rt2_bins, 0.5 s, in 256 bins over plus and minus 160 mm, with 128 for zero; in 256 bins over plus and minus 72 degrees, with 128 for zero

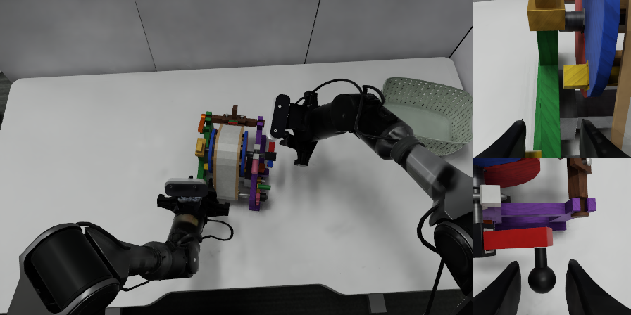R 404 -94 145, 32 38 -87, 95 -20 25, 30. L 334 93 71, 85 -13 -51, -16 -99 -2, 35. Camera 14 11 861, 43 0 -90, -4 -100 -2

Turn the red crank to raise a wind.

0 128 128 127 128 128 128 182 131 128 126 128 128 128 169
